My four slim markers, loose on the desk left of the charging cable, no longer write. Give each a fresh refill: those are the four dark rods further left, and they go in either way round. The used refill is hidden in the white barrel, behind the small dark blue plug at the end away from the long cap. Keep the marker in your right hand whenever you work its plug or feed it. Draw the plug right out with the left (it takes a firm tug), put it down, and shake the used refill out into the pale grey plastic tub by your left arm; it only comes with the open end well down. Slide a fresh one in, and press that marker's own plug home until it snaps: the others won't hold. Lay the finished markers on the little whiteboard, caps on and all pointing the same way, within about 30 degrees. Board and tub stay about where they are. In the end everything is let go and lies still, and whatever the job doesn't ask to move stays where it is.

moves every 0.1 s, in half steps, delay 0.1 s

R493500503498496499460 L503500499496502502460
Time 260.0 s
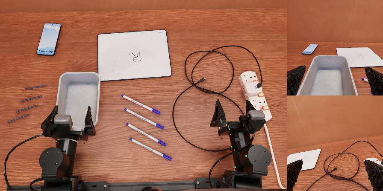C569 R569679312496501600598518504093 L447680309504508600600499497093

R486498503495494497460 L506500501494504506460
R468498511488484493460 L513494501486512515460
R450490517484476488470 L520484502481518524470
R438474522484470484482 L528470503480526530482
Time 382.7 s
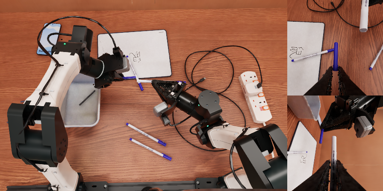C569 R508683329418505557499400507008 L485693338565575506510500400007

L541536557497492498500
L546540564497494498500
L554550574497494498500
L543544556496494500500
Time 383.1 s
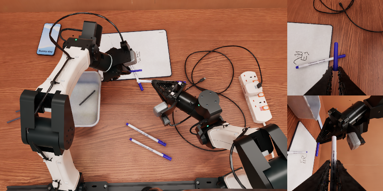C569 R508683329418505557499400507008 L490699347566575508513500401007

L543544556497494498500
L547542565499494497500
L556550575499494497500
L545544550496494500500
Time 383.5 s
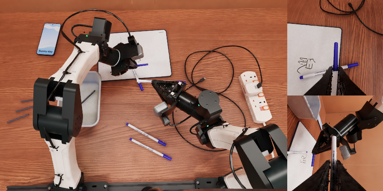C569 R508683329418505557499400507008 L496705356567574510515500401007

L543546549496494500500
L542544555
L538542553
L531554535
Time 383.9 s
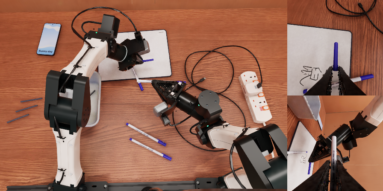C569 R508683329418505557499400507008 L501710363567574510517498401007

L525552524498498499500
L523552520
L521544515
L521542512
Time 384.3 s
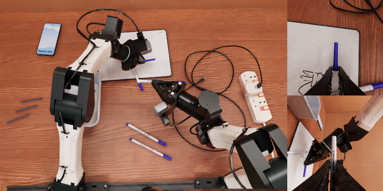C569 R508683329418505557499400507008 L502716366567574511518498402007

L520540510
L518540509
L518538506
L517542503
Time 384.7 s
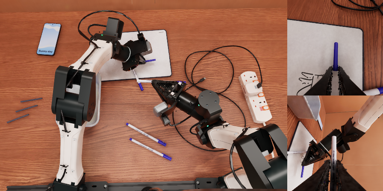C569 R508683329418505557499400507008 L503718367567573512518499402007

L516546500
L515548498
L515544495
L513542494495500501500
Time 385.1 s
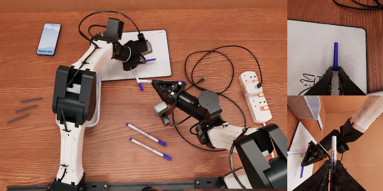C569 R508683329418505557499400507008 L503719368567573513518500402007

L513540494495500501500
L514540492492500502500
L514538492492500502500
L514538492493500500500
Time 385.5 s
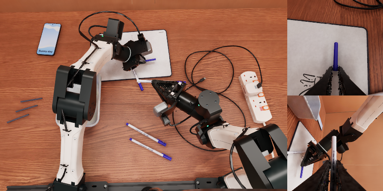C569 R508683329418505557499400507008 L503720368567573513519500402007

L510530494
L507516497
L501506498
L500504500
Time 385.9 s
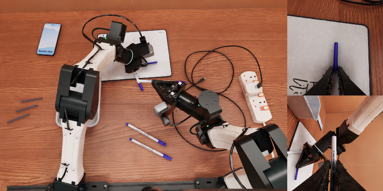C569 R508683329418505557499400507008 L504724367567573511519498402007

L501504498
L501504498
L501504498
L499504497
L499504497
L501504498
L499504497
L499504497
L499504497
L499504497
L499504497
L499504497
L499504497
L499504497
L499504497
L498504499499500502514
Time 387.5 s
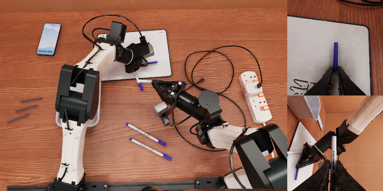C569 R508683329418505557499400507008 L505724367567573512519498402007

L499504497499500502513
L498504499499500502507
L497504501
L497504501
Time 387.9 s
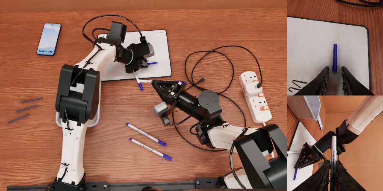C569 R508683329418505557499400507008 L505724367568573511518498402019

L497504501
L497490501502500501500
L497476501504500500500
L496452502509500501500
L496428502514500499500
L488420500514498499500
L478414501514498499500
L461396500514496499500
L446380501517496499500
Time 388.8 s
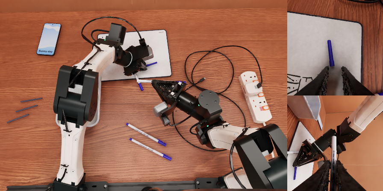C569 R508683329418505557499400507008 L503723363565575509519495402019

L443372506520496498500
L437368509523494497500
L433374502520496498500
L430376496517496499500
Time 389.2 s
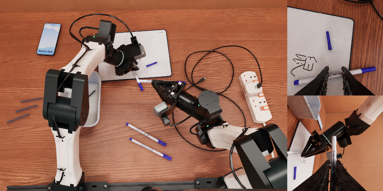C569 R508683329418505557499400507008 L494715360563577509522493403019

L450392505520498498500
L449394504523498497500
L440398495520498498500
L428392488519496500500
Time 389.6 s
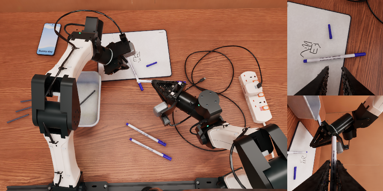C569 R508683329418505557499400507008 L485708357561578509524492403019

L444400500523498500500
R491498499499500497500 L443406499523498500500
R482496499 L434414489521498501500
R475490499503500495500 L425414481518498501500
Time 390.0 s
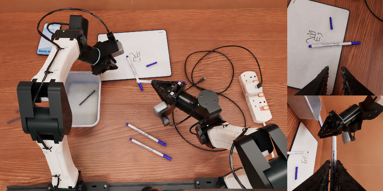C569 R507684329418507557498400509008 L475702354560580511527492404019

R483484501507502497500 L439418494521498501500
R467478504507504492500 L439422494522498502500
R449472504508506491500 L434428486521498503500
R433462502511506490500 L424428478520498502500
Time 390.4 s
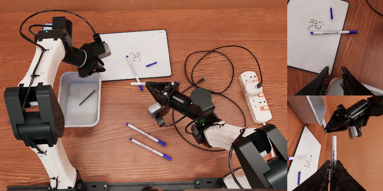C569 R501685328417512554494401512008 L465699350558581511530491405019

R456460507513508494500 L436432490521498503500
R456462511511510493500 L436438490521498503500
R446462509511510490500 L433442483520498505500
R427458505512508488500 L425442477519498504500
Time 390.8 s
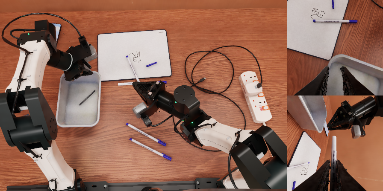C569 R491683327417517554487401512008 L454697346556582511532491406019

R448464509510510492500 L436442486520498505500
R449474512509512489500 L436444486522500506500
R442484515505512487500 L431444482519500507500
R427482510505508484500 L423444477519500507500
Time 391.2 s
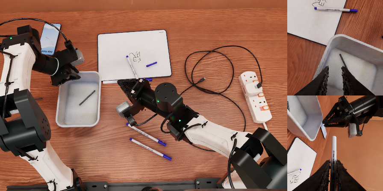C569 R479678327419520555482402509008 L444697342555583511535490407019

R447482511507508488500 L434444489521498508500
R447482511508510486500 L432446492523498509500
R441488509506510482500 L427446489523498509500
R428486508506508478500 L416446485522498511500
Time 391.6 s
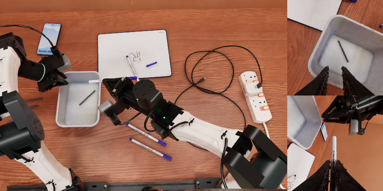C569 R468677327421527555473404509008 L433697336554584511537488408019

R450484510506508485500 L430446496522498511500
R468488511509508482500 L431454499522500513500
R475500511505508475500 L426464496521500512500
R470504508507508469500 L416472489518498513500
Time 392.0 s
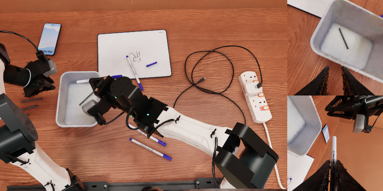C569 R459676327425536556463408510008 L423696332552585513539490409019

R475498506508506479500 L428474497517498510500
R484498507510506480500 L431486494514498511500
R490506508506506474500 L428494492513498510500
R487510506507506469500 L418502489512498512500
